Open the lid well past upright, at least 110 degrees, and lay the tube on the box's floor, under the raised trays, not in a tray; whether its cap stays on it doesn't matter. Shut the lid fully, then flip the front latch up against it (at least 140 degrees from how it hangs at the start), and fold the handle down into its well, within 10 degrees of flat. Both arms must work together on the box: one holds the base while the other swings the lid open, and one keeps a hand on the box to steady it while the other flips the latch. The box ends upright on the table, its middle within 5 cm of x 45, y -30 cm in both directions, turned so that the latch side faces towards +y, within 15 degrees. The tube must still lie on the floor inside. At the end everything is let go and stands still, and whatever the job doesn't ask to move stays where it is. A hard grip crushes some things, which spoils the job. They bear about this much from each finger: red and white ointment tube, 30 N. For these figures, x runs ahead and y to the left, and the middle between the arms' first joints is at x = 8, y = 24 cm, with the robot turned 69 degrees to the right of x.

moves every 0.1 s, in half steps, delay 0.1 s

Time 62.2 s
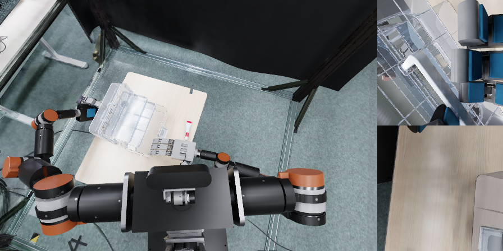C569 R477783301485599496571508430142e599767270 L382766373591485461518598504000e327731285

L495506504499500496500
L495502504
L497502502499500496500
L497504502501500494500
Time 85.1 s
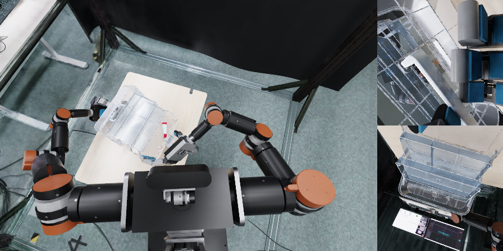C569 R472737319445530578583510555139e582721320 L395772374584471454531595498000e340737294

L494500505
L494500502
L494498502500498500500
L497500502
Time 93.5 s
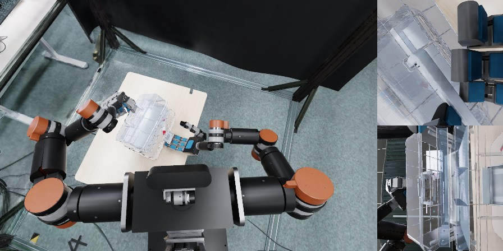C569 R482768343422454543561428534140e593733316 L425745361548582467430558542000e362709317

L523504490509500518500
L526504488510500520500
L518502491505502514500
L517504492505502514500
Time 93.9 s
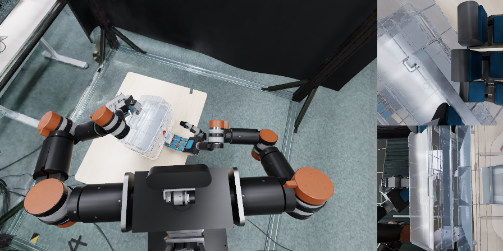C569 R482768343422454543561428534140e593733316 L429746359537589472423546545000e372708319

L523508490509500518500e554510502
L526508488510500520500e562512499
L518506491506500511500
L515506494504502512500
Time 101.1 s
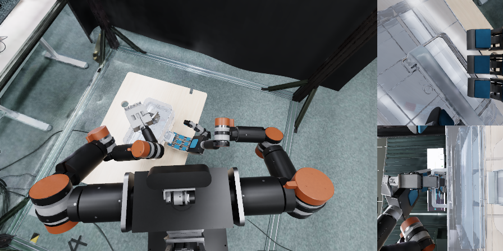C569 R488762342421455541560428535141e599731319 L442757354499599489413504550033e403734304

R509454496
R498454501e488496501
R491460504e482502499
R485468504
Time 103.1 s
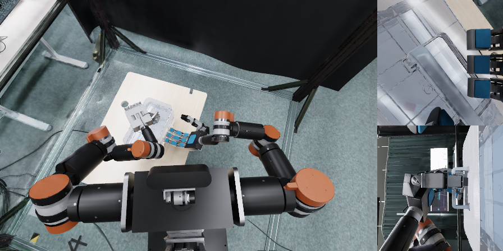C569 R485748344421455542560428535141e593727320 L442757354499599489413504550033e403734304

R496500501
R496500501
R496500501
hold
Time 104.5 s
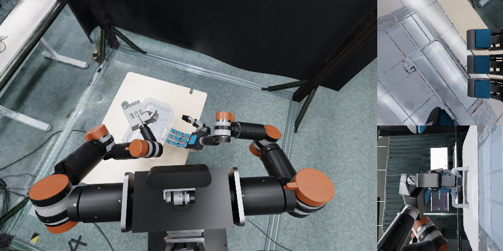C569 R486748343421454541560428535141e595728320 L440754354499599489413505549033e403732306

R514504495 L501494502e506510491
R512504496 L502498499
R509502498 L500496500
R508502497 L500498500499500498465
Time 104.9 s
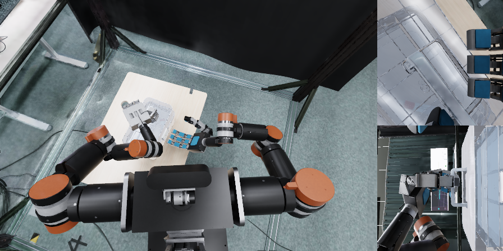C569 R489749342421454541560428535141e597729319 L440752354499599489413505549033e404733305

R508502497e502512493 L500498500499500498466
R508504497e502512493
R508504497
R509502498
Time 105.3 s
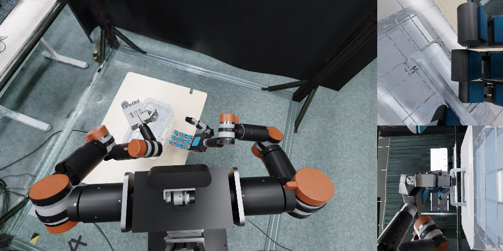C569 R491749341421454541560428535141e598731319 L440752354500599489413505549000e404733305

R506502498
R504502499 Le504508492
R506502498 Le504510492
R506502498
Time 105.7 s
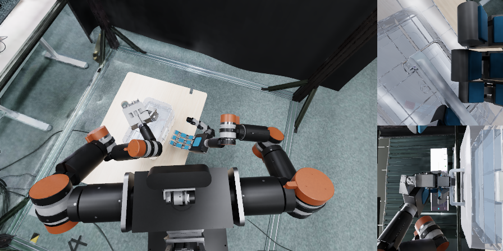C569 R492750340421454541560428535141e599731319 L440752354500599489413505549000e404734304

R504502499
R503502498
R503502498
R504502499
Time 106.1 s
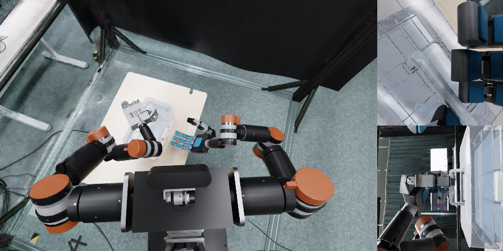C569 R493750340421454541560428535141e600732318 L440752354500599489413505549000e404734304

R504504499 L500502500
R504504499
R504502499
R503502498 L500502500
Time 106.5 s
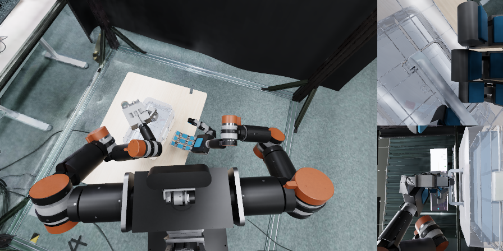C569 R493751340421454541560428535141e601732318 L440752354500599489413505549000e404734304

R503504498 L500504500
hold
hold
hold
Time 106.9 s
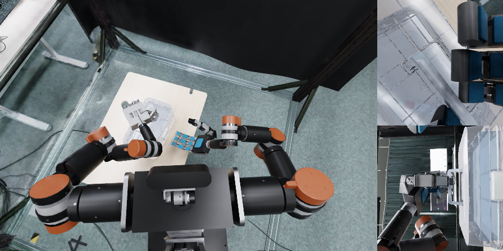C569 R494751339421455541560428535141e602732318 L440752354500599489413505549000e404735304

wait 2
L502500506502504503500
L504500515502508506500
L504500519503512508500
L504500519505514506500
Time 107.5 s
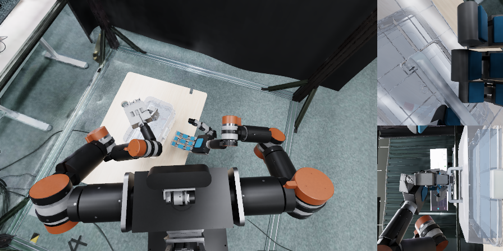C569 R494751339421455541560428535141e602732318 L441752356497600491415502553000e403735304

L504500519505514506500
L506500521503514508500
L506500521503514508500
L506500521505516506500e472482519
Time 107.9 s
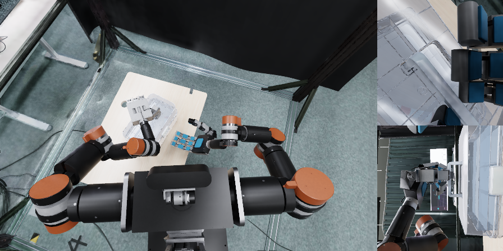C569 R494751339421455541560428535141e602732318 L443752361490599495422496562000e399735306

L506500521504516505500e467478522
L500500500500500500500
L500500500500500500500
L514504509502510499500
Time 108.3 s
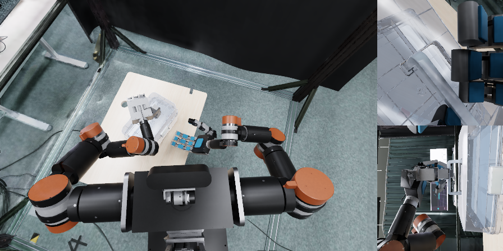C569 R494751339421455541560428535141e602732318 L444752363489599497425494566000e396732308

hold
hold
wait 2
L500498507500504503500
L502498513501508504500
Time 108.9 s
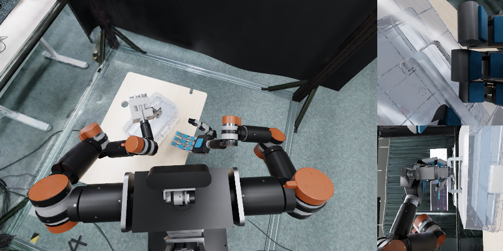C569 R494751339421455541560428535141e602732318 L445752364489599497427494568000e395732308

L502498516502510503500
L503498518502512503500e478482514
L504498519504512505500e475480516
L503496520504514505500
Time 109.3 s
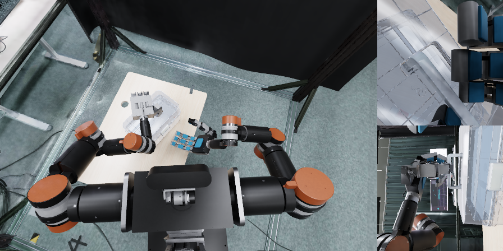C569 R494751339421455541560428535141e602732318 L446752367486599500434491574000e391730310

L503498520504516502500
L501500522504514502500
L503500520502514503500
L503498520504516505500
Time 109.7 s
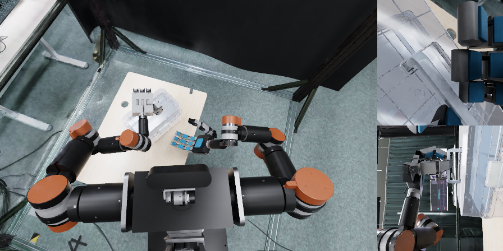C569 R494751339421455541560428535141e602732318 L447751372484599504443487581000e385729312

L501500522504516502500
L501500522504516502500
L501500522504516502500e466482508
L502500523504516502500e465480507
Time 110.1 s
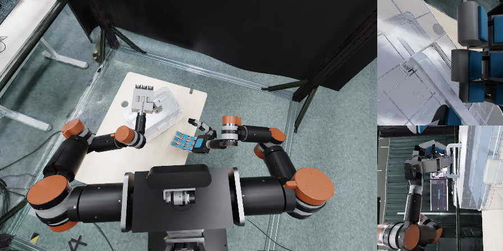C569 R494751339421455541560428535141e602732318 L448751376483598509455484588000e378727313

L501500524502516503500
L502500523504518502500
L501498524504518502500
L500500523501516502500
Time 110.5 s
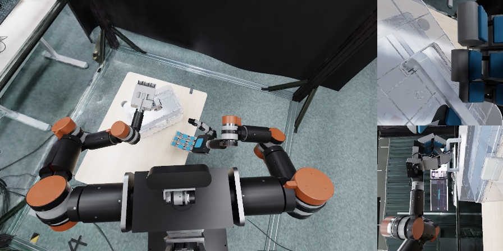C569 R494751339421455541560428535141e602732318 L449751381484598514468481593000e370723313

L501500524503516500500
L501500524503518500500e470500493
L500500523503518500500e471502492
L500502523503516500500
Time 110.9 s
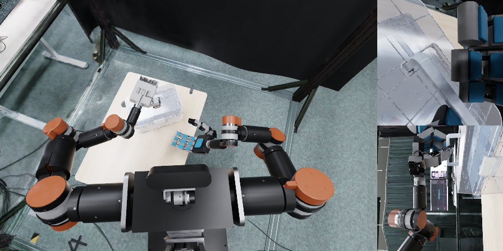C569 R494751339421455541560428535141e602732318 L450751386486597519482479596000e363721313

L501502524501516502500
L501500524501518502500
L498498524501518502500e481500494
L498500524500516500500e485504494
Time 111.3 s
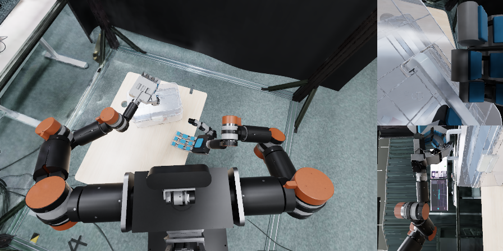C569 R494751339421455541560428535141e602732318 L451751391488597522496477597000e358718313

L501502524500516497500
L501500524503516500500
L500500523501516502500
L500500520500516500500
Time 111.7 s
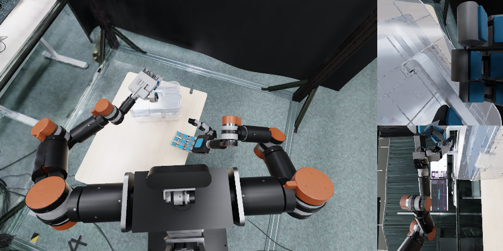C569 R494751339421455541560428535141e602732318 L452751396491597524509477597000e356717312

L498500514500508500500
L500500513498508501500
L501500514500512500500
L500500513501508502500e504492505
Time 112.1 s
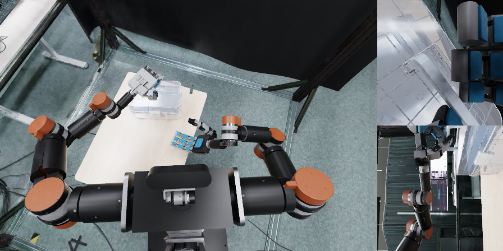C569 R494751339421455541560428535141e602732318 L452751400493597524518477596000e356712314

L501502512498508501500
L502500513499510498500
L500500513500510500500
L499500506
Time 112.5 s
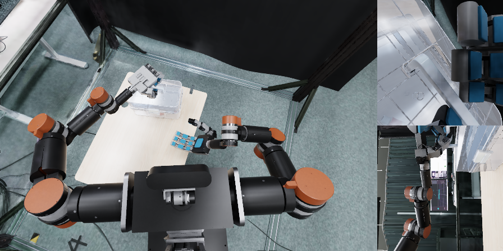C569 R494751339421455541560428535141e602732318 L452751402495597524525478594000e358709315

L500500507501504502500
L500502510500506500500
L500500510500506500500
L500500507500506500500
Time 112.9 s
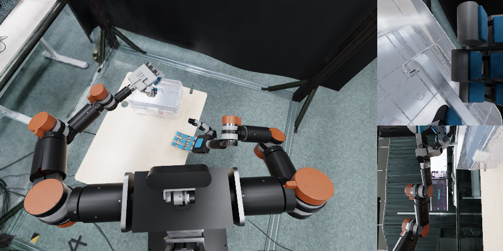C569 R494751339421455541560428535141e602732318 L452751404496597524529478593000e360707316

L501500504
L499502506500504500500
L499502506500506500500
L500500507
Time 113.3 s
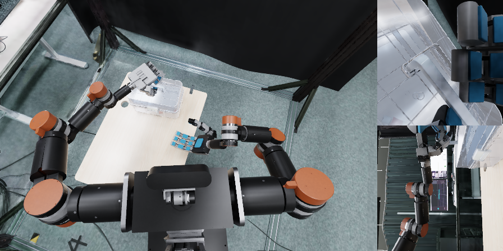C569 R494751339421455541560428535141e602732318 L452751405497597524532478592000e362706317

L502500506498504501500
L501500504
L501500504501504502500e504512499
L500500503e503516498
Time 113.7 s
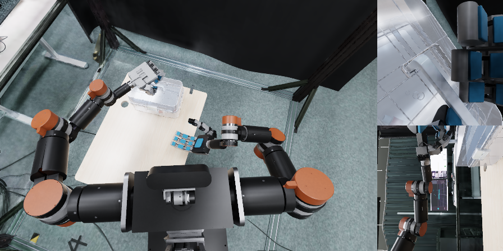C569 R494751339421455541560428535141e602732318 L452751406498597524535479591000e364705318

L498500504
L501502504500504500500
L501502504
L501500504500504500500
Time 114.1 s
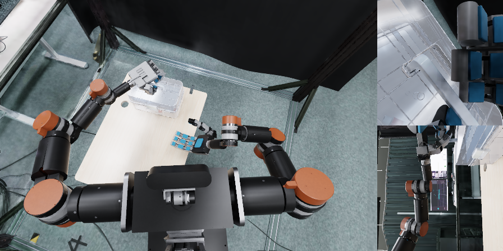C569 R494751339421455541560428535141e602732318 L452751407498597524537478590000e366707318

L501502504
L501500504500502500500
L501500504500504500500
Le506514498
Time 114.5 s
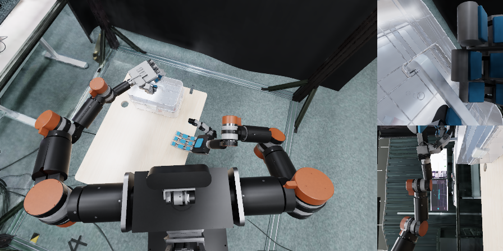C569 R494751339421455541560428535141e602732318 L453751408499597524540478589000e368707318

Le499514498
hold
hold
hold
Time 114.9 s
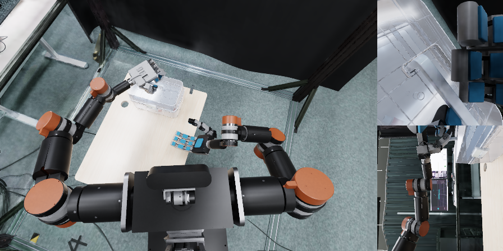C569 R494751339421455541560428535141e602732318 L453751408499597524540478589000e368708318

hold
hold
L499504498498500501528
L499506498498500501528
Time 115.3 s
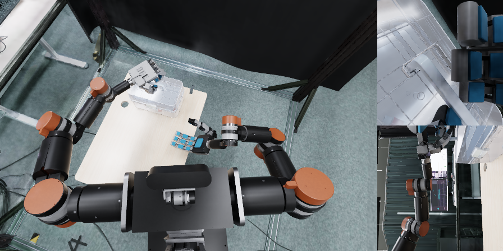C569 R494751339421455541560428535141e602732318 L453751408499597524540479589006e369708318

L502490506500500500540
L504476512497498500531
L505474514497498500540
L506476515498500501531e521492504
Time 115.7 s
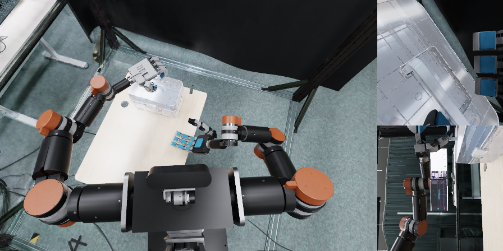C569 R494751339421455541560428535141e602732318 L453748410498598522540480590061e370706319

L502482519500492497513e508510501
L498488524505484494500
L495496524506484495500
L497498522506484495500
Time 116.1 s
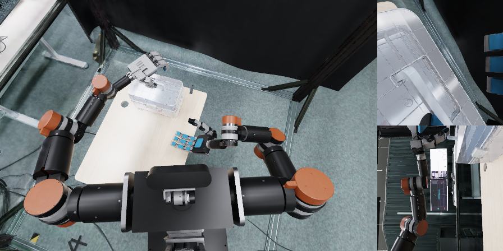C569 R494751339421455541560428535141e602732318 L453745415499597524532477592082e372707319

L497500522505484494500
L496502521505484494500
L498504511502490496500
L500506510502492496500
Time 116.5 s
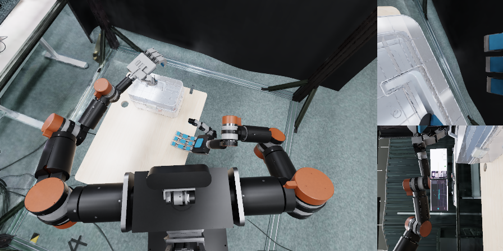C569 R494751339421455541560428535141e602732318 L452745419500596528520472594082e372712318

L499504516505488496500
L498506511503490498500
L497508510503490498500e514536492
L498508511504490495500e517540490
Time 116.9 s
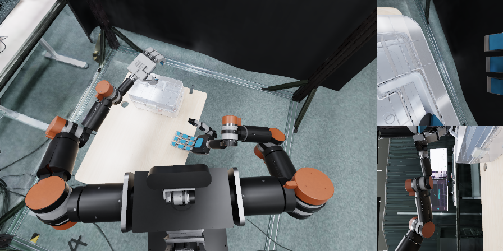C569 R494751339421455541560428535141e602732318 L452746422499595531512469594083e374717317

L500508510503492498500
L499506506500492497500
L499506506503494498500
L499508506
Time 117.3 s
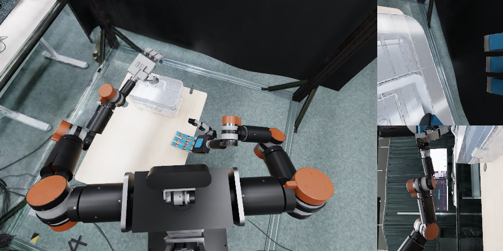C569 R494751339421455541560428535141e602732318 L451747425499594534505467594083e377723315

L501508504500496497500
L499506506
L501506504500498500500
L500506503502496499500
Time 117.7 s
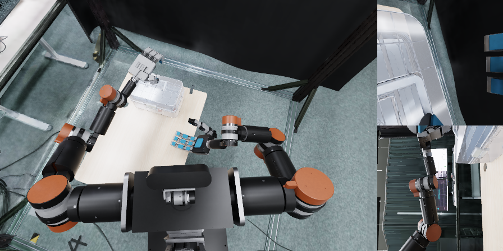C569 R494751339421455541560428535141e602732318 L451748426499594534503466594083e380726314

L501504502
L501504502
L500504503
L500506503
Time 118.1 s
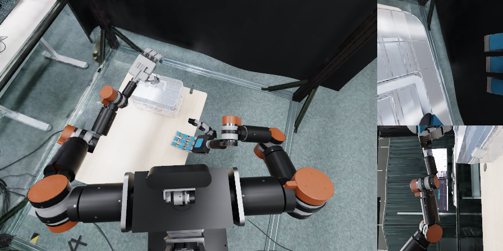C569 R494751339421455541560428535141e602732318 L451749426499594535501465594083e382728313

L501504502
L501504502
L501504502
L501504502
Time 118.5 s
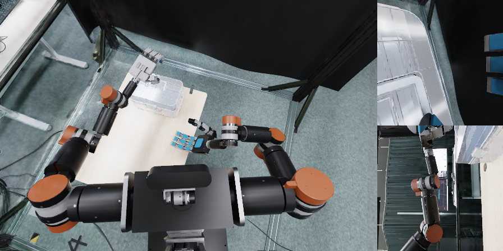C569 R494751339421455541560428535141e602732318 L452750427499594535501465594083e383728313

L500506503
L500506503
L501504502
L501504502
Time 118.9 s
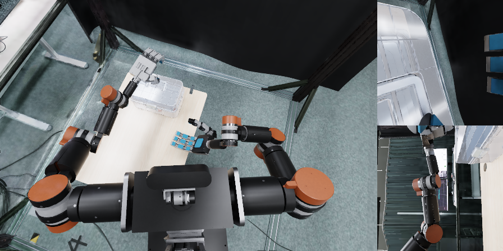C569 R494751339421455541560428535141e602732318 L452751427499594535501465594083e385729313

hold
hold
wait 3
L500502500
L500504503
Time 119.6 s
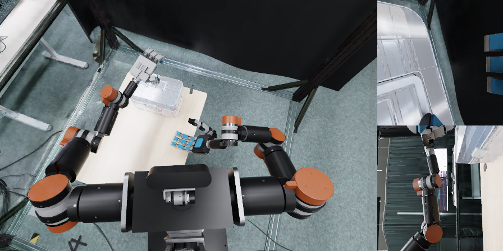C569 R494751339421455541560428535141e602732318 L452751427499594535501465594083e386729313

L500504503
L501504502
L501504502
hold
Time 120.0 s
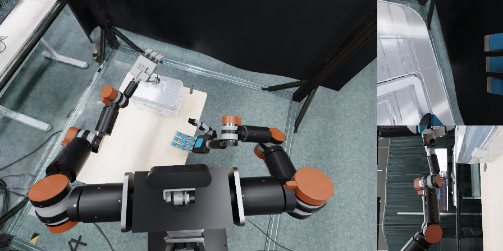C569 R494751339421455541560428535141e602732318 L452752428499594535501465594083e387729313

L500504500
L500504500
L501504502
L501506502
